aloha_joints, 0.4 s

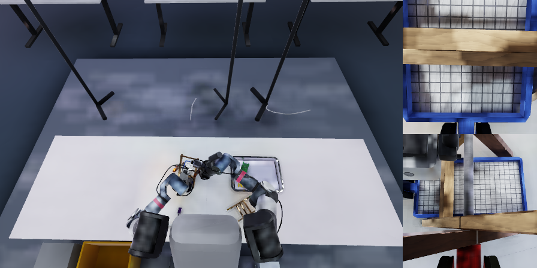R joints -61 -29 42 -85 -57 66 -115, 396 28 119, 12 49 -87, 97 -25 -1, 22. L joints -29 28 -28 -108 19 85 62, 323 143 46, 24 -6 -97, -24 -97 0, 12. Camera -103 4 1400, 53 2 -85, 2 -100 -1
[-0.504, 0.496, -0.485, -1.884, 0.326, 1.489, 1.078, 0.26, -1.062, -0.511, 0.731, -1.480, -1.000, 1.155, -2.001, 0.48]

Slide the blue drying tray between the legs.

[-0.502, 0.497, -0.490, -1.873, 0.326, 1.474, 1.087, 0.00, -1.063, -0.510, 0.732, -1.479, -1.000, 1.155, -2.001, 0.00]
